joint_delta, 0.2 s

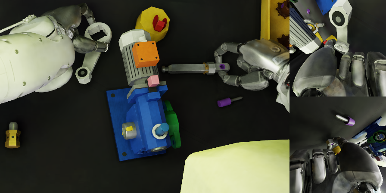R joints 91 -45 -44 75 -66 -24 9, 489 -196 17, 1 46 -89, -100 -3 -2, 13, tips -43 -87 194, -41 -107 195, -22 -77 100, -1 -79 92, 17 -86 81. L joints 97 -32 -43 78 -30 -19 -11, 531 89 49, 0 -64 -77, 86 39 -33, 53, tips -52 68 199, -51 133 200, -20 76 100, 0 78 94, 19 84 83. Camera 140 211 900, 29 -24 -93, -3 -97 24

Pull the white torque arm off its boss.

R500500500500500500500487t500501500 L498596466413417488507456t500500500i500500500
